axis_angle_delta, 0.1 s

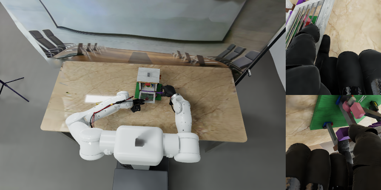R 502 -130 106, 10 86 -50, -99 12 1, 10, tips 14 -134 183, 14 -155 183, -3 -130 114, 11 -124 105, 25 -126 96. L 404 1 136, 64 -74 -21, -30 1 -95, 9, tips -6 147 196, -9 153 183, -25 138 99, -4 131 97, 12 130 94. Camera -166 -34 1308, 47 3 -88, 5 -100 -1

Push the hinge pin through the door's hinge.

right position: 0.0 0.7 0.0; rotation: -0.16 -0.16 0.97 0.3; gripper: 0.0; thumb: -0.1 0.0 0.0; index: 0.0 0.0 0.0; little: 0.0 0.0 0.0
left position: 0.0 0.0 0.0; rotation: -0.11 -0.99 -0.03 0.1; gripper: 1.1; thumb: 0.0 0.0 0.0; index: 0.0 0.0 0.0
